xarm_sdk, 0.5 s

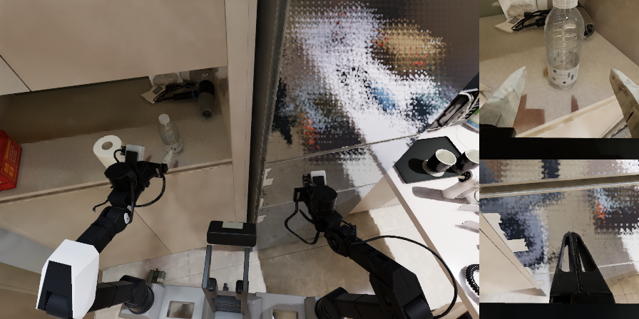R 344 -218 317, 94 13 -31, 14 -99 1, 0. L 367 269 398, 98 -14 -17, -14 -99 -1, 92. Camera -94 -30 1048, 57 4 -82, 6 -100 -1
right.set_servo_cartesian([344.1, -218.2, 317.4, 178.3, -72.2, 9.5])
right.set_gripper_position(0)
left.set_servo_cartesian([367.2, 269.5, 398.1, -176.9, -80.2, -11.2])
left.set_gripper_position(771)

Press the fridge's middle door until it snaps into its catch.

right.set_servo_cartesian([336.0, -220.0, 320.8, 178.2, -72.1, 9.5])
right.set_gripper_position(440)
left.set_servo_cartesian([367.2, 269.3, 398.1, -177.0, -80.2, -11.2])
left.set_gripper_position(779)
